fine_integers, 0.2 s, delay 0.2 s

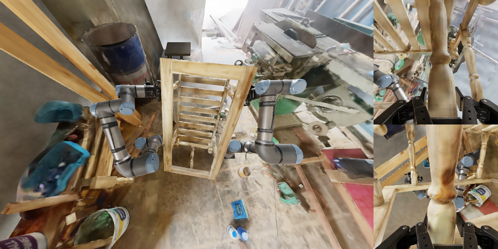R 174 -328 851, -22 96 -20, -51 -29 -81, 51. L 226 115 865, 28 -93 -24, 48 -8 88, 53. Camera -329 -19 1390, 49 2 -87, 3 -100 -1
17359,-32768,85101,-17778,3330,5910,5111,22569,11547,86507,16920,6536,-1105,5286

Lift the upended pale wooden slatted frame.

20048,-33206,84886,-17698,3560,6207,5127,25281,11080,86287,17046,6754,-1444,5285
